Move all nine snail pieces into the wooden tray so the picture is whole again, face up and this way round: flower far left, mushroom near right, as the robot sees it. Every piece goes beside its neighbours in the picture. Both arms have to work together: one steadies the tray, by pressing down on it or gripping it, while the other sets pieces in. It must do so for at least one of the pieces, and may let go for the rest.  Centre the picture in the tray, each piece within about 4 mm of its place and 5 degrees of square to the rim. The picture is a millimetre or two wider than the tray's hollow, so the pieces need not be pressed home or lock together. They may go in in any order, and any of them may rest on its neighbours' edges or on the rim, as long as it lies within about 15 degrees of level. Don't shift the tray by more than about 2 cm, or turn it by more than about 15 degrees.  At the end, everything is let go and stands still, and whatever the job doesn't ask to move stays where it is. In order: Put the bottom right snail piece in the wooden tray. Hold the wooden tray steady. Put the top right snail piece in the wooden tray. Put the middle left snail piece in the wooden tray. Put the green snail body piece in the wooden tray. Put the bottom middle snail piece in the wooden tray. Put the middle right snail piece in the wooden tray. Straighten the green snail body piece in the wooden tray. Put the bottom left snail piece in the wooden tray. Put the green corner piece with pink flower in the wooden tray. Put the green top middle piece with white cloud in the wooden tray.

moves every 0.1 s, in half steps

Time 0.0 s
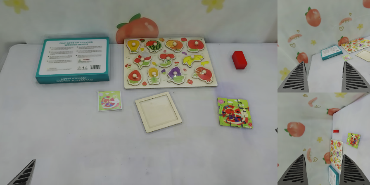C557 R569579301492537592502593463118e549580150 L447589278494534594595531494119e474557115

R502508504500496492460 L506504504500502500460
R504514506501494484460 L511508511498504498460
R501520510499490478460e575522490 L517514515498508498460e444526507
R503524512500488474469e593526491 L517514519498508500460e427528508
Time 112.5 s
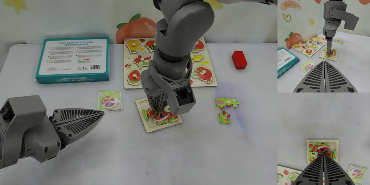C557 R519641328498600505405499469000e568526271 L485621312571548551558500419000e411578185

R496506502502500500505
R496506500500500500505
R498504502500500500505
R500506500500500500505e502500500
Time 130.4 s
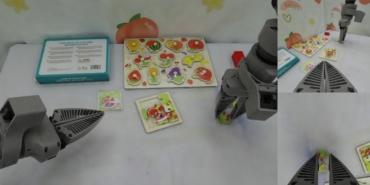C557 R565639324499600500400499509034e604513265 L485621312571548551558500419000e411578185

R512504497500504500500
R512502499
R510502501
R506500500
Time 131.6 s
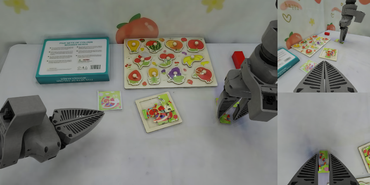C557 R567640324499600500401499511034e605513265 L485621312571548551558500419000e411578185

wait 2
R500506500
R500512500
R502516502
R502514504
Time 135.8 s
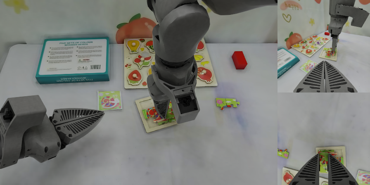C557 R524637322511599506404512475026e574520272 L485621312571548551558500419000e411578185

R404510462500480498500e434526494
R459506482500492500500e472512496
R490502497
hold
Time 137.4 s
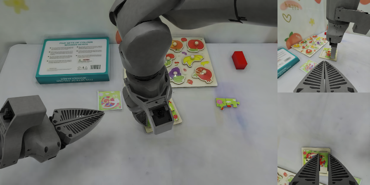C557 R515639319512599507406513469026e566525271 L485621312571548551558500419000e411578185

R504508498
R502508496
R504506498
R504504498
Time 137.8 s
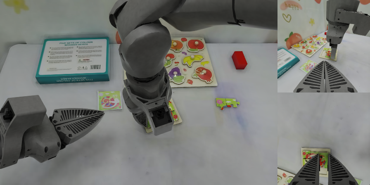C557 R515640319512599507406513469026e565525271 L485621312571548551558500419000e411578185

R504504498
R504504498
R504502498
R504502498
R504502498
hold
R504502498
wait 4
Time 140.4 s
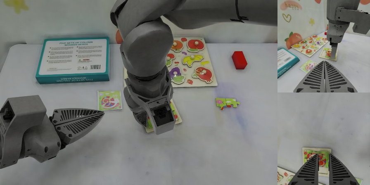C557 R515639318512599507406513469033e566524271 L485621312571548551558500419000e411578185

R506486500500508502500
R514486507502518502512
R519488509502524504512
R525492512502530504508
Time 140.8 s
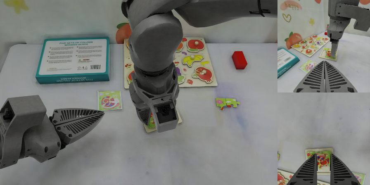C557 R518637319511599506403512478042e570522272 L485621312571548551558500419000e411578185

R529496514502532504500
R525498512502526502500
R527498510502526502500
R527498510502530502500
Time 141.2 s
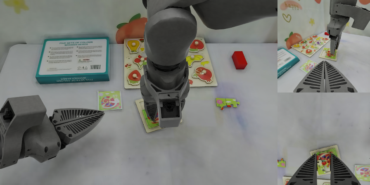C557 R523637321509599505400509499043e577520272 L485621312571548551558500419000e411578185

R525498510502526502500
R525498510502526502500
R527498510502530504500
R525500510502526502500e520482499
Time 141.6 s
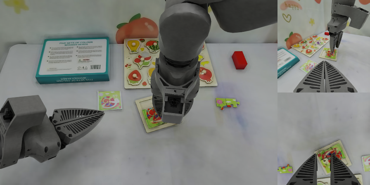C557 R528637323508600504402507517043e583519271 L485621312571548551558500419000e411578185

R527500510502526502500e518480499
R521494513504530504500
R521496511502526504500
R523498509502526502500
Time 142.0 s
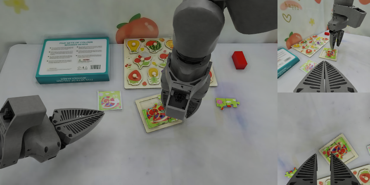C557 R533636325507600505406505532043e586516271 L485621312571548551558500419000e411578185

R526500508500530502500
R526500508500526502500
R528500508500526502500
R528500506500530502500
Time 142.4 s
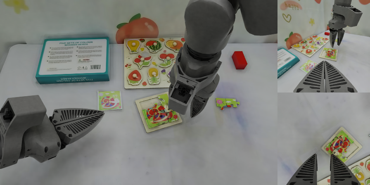C557 R538636326506600504414503551043e590516270 L485621312571548551558500419000e411578185

R526500508500528502500
R526500508500526502500
R528500506500530502500e514488497
R524500505500526502500e510488497
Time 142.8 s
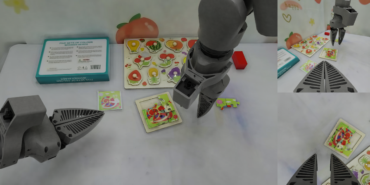C557 R543637327505600502424502565043e593516269 L485621312571548551558500419000e411578185

R523496511502526502500
R525498510502530502500
R526498508500526502500
R523498509500526502500
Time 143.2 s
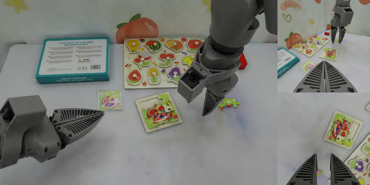C557 R548636329504600502437501578043e596515269 L485621312571548551558500419000e411578185

R525498510500530502500
R523500511500528502500
R523500509500528504500
R525500512500530504500
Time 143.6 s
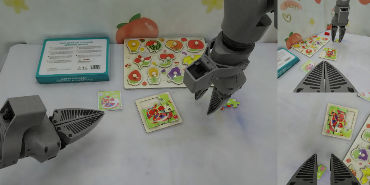C557 R553636331503600502453500588043e598516268 L485621312571548551558500419000e411578185

R523500509502526502500
R521500509502526502500
R520500505500528502500
R522500507498526502500
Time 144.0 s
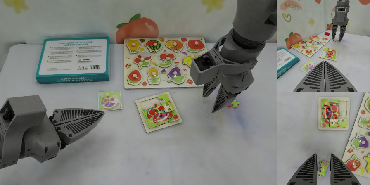C557 R557636332502600502469499595043e600516267 L485621312571548551558500419000e411578185

R521502509500524502500
R520502507500524502500
R518502507500522502500
R516502507498520502500
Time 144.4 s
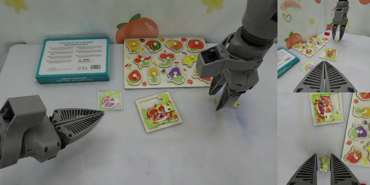C557 R561637334501600501483499599043e601518267 L485621312571548551558500419000e411578185

R510502505498514502500
R508502500498512502500
R508502500500512502500
R512504503500514502500
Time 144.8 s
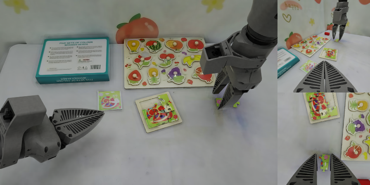C557 R564637335501600501491499600043e601519267 L485621312571548551558500419000e411578185

R508504500500514502500
R508504502498512500500
R508504502498512500500
R506504500498512502500
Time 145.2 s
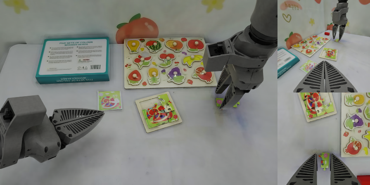C557 R565638335501600501497499600043e601520267 L485621312571548551558500419000e411578185

R504502500500510502500
R506504502500508502500
R504506500500508502500
R504508500498508500500
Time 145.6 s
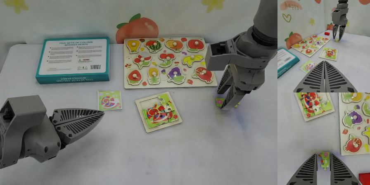C557 R567638335500600501502499600043e602521266 L485621312571548551558500419000e411578185

R506508502498510500500
R502508500498510502500
R502506498500508502500
hold
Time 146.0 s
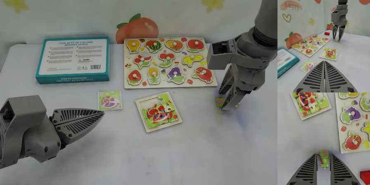C557 R568640336500600501507499600043e601522266 L485621312571548551558500419000e411578185

hold
R496500498
R496500498
hold
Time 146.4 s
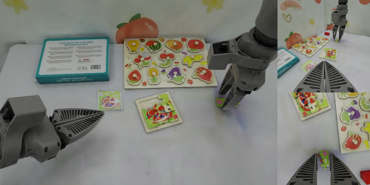C557 R568640336500600501508499600043e601522266 L485621312571548551558500419000e411578185

hold
R498506498
R498512498
R500516498
R500514500
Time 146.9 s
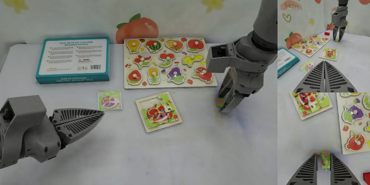C557 R568642335500600500508500600043e601523266 L485621312571548551558500419000e411578185

R500510502
R498508504
R498504504
R498504504
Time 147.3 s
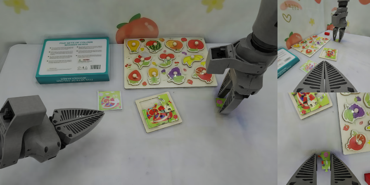C557 R568643335500600500509500600045e601524266 L485621312571548551558500419000e411578185

R498504502
R498504502
R498504502500498500488
R498504502500498500488
R498500504500498500493
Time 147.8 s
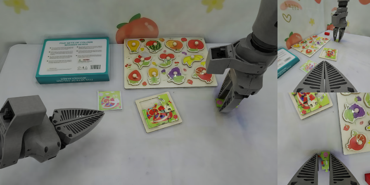C557 R568643335500600500509500600036e601524266 L485621312571548551558500419000e411578185

hold
R500498502
hold
R502494500
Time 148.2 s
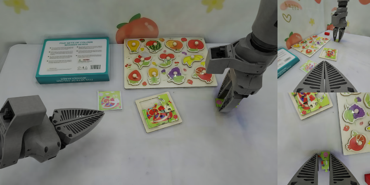C557 R568643335499600500509500600036e601524266 L485621312571548551558500419000e411578185

R502490500
R502484500
R504480500
R504474500
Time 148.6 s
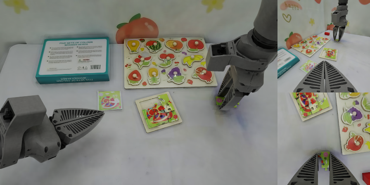C557 R567641335499600500508500600036e601523266 L485621312571548551558500419000e411578185

R506470500
R506476500
R506486500
R504496498
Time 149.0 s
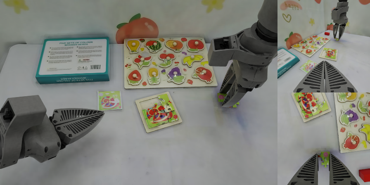C557 R567637336499600500508500600036e602520266 L485621312571548551558500419000e411578185

R504498496
R504500496
R504500498
R506500500
R506500500
R504500500
R504500500
R504500500
R506500500
R506500500
R504498500
hold
R490500503500496500500e494500504
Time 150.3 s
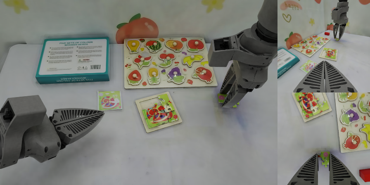C557 R567637335499600500508500600036e602520266 L485621312571548551558500419000e411578185

R453500511502488498500e467504512
R403502516502478498500e435512522
R355504514502468500500e404520526
R324506502500460500500e387526521
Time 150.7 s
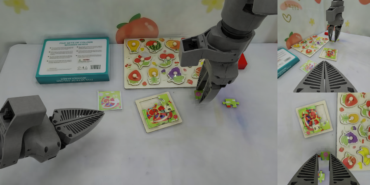C557 R547637338500600501492499600036e588522270 L485621312571548551558500419000e411578185

R311508485500458502500e379530513
R317510469500462502500e386528503
R352508463500470502500e406524497
R401504472500480502500e438516494
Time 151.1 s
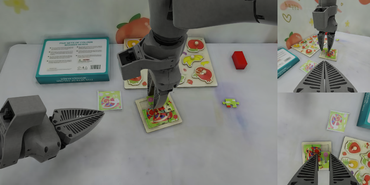C557 R515638333498600501470498595036e569527271 L485621312571548551558500419000e411578185

R459502488498490500500e472508496
R490500497
hold
hold
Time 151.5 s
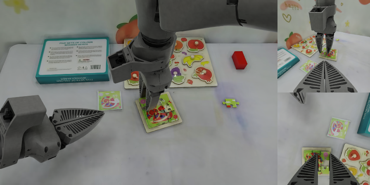C557 R512638332498600501468499595036e566528270 L485621312571548551558500419000e411578185

hold
R502504498
R502508498500502500500
R502508500
R502508502
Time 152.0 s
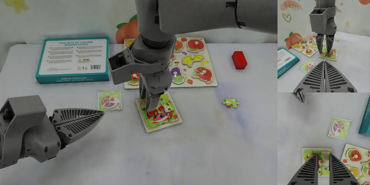C557 R512639332498600500468499595036e566529270 L485621312571548551558500419000e411578185

R502506502
R502504504
R502502504
R502502504
R502502504
R502502504
R502500504
R502500504
R502500504
R502500504
R502500504
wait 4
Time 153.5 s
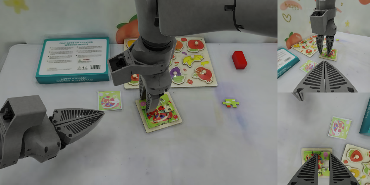C557 R512640332498600500468499595036e566529270 L485621312571548551558500419000e411578185

R500500502500500500509
R500500502500500500509
R500500500500498500507
hold
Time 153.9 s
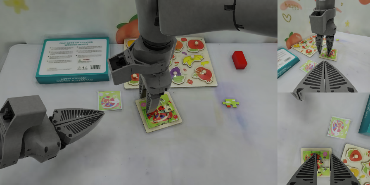C557 R512640332498600501469499595043e565529270 L485621312571548551558500419000e411578185

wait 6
R500498500
R500496500
R500490500
R500486500
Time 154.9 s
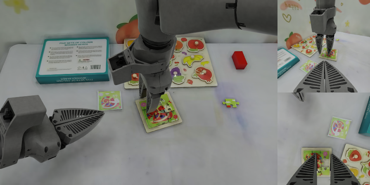C557 R512639332498600500467499595043e566528270 L485621312571548551558500419000e411578185

R512486501500504500500
R522488501
R516492503
R518496503500504502492
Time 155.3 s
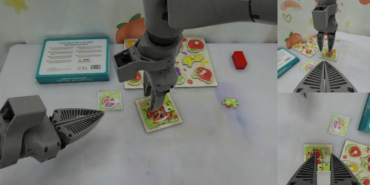C557 R515637332498600500468499595043e569526271 L485621312571548551558500419000e411578185

R524498503500506500492
R532496504500508500494
R530496504500508500500e524480503
R532496504500506500500
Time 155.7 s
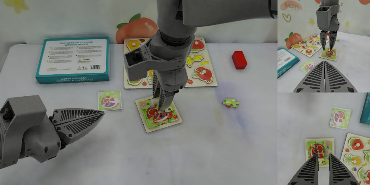C557 R521637332499600500472500596034e573524271 L485621312571548551558500419000e411578185

R518494507
R518496503502504502500
R524500501
R532498504500506500500
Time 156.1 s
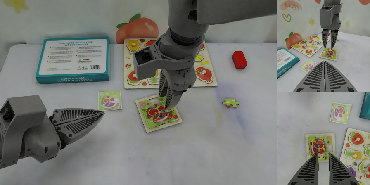C557 R525637333498600501473499596034e577522272 L485621312571548551558500419000e411578185

R532498506500508500500
R530498504500508500500
R530500502500506500500
R530500504500506500500
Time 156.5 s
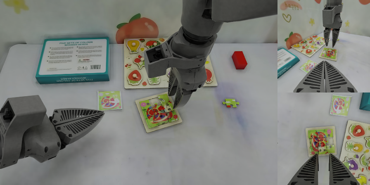C557 R532636333499600500477499597034e582520271 L485621312571548551558500419000e411578185

R526500504
R526498504500506500500
R528498504500506500500
R530500504500506500500
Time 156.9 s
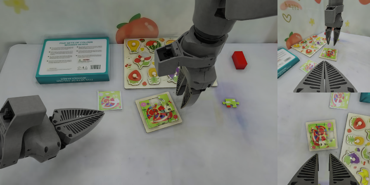C557 R538636334499600500480500598034e585520271 L485621312571548551558500419000e411578185

R530500504500506500500
R528500504500506502500
R528498504500506502500
R528498502500506500500
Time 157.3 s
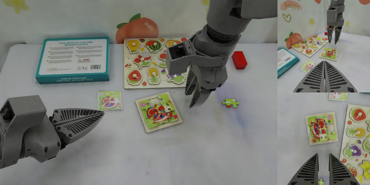C557 R544636334499600500483500599034e589519270 L485621312571548551558500419000e411578185

R524500501
R526500504500506500500
R528500504500506502500
R528500504500506502500
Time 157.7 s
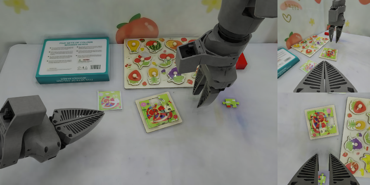C557 R550636334499600500486500599034e592518270 L485621312571548551558500419000e411578185

R528500504502506500500
R528500504
R530500504500506500500
R530500504500506500500
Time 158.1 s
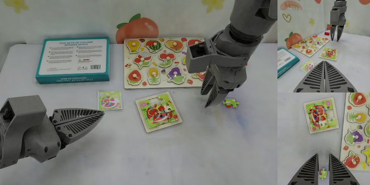C557 R555637335499600500489500599034e596518269 L485621312571548551558500419000e411578185

R526500504
R526500504500506502500
R526502506
R530504504500506500500
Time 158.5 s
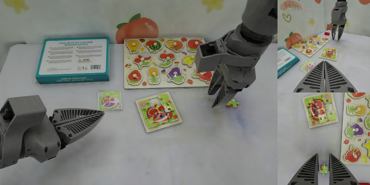C557 R560637335499600500492500600034e599518268 L485621312571548551558500419000e411578185

R530502506
R530502506500506500500
R526500506
R524502503
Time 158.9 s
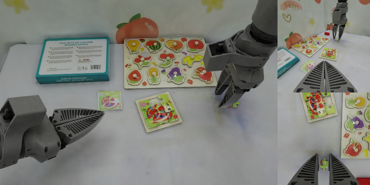C557 R565638335499600500494500600034e601518267 L485621312571548551558500419000e411578185

R522502505500504498500
R520500505
R518502503
R516502503500504500500
